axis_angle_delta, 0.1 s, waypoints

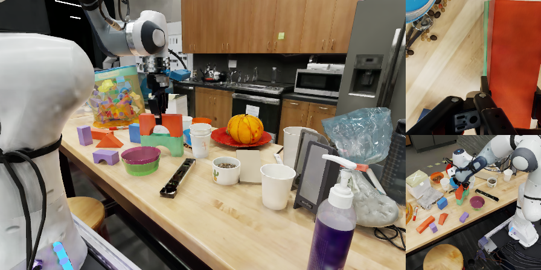R 461 167 129, 0 -1 -100, -90 -44 0, 35. Camera -92 -425 345, 76 56 -32, 59 -81 -1

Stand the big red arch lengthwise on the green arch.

position: -0.1 0.0 0.0; rotation: 0.24 0.85 0.46 0.2; gripper: 0.0
